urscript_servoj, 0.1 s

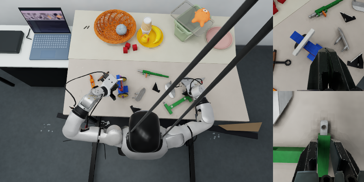R joints -51 -72 43 13 37 61 46, 286 -281 15, 15 11 -98, 52 -85 -1, 16. L joints -126 105 -95 -27 -99 52 -18, 269 139 192, 52 -53 -67, -72 -69 0, 0. Camera -37 39 1046, 31 0 -95, 1 -100 1
servoj([-0.8831, -1.2571, 0.7487, 0.2295, 0.6515, 1.0718, 0.8068]) # right
rq_move(204) # right
servoj([-2.2065, 1.8266, -1.6629, -0.4722, -1.7252, 0.9148, -0.3070]) # left
rq_move(255) # left

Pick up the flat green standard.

servoj([-0.8811, -1.2635, 0.7435, 0.2192, 0.6549, 1.0766, 0.8079]) # right
rq_move(255) # right
